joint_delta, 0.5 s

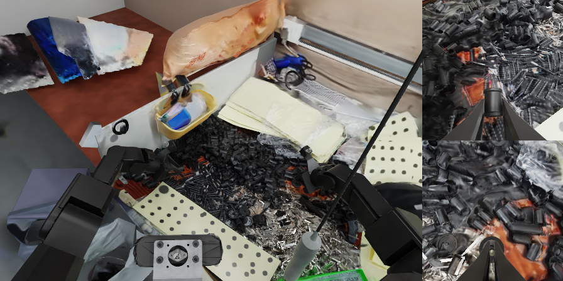R joints -39 48 45 -64 -56 24 38, 546 -363 69, 55 32 -77, 50 -86 0, 5. L joints 52 -9 -30 32 9 -62 -15, 598 49 57, 26 -74 -62, -95 -33 -1, 21. Camera -43 -21 855, 70 -5 -71, -3 -100 3

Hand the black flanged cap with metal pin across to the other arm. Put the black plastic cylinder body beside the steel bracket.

R499499497418483501519495 L360474609719603651298479
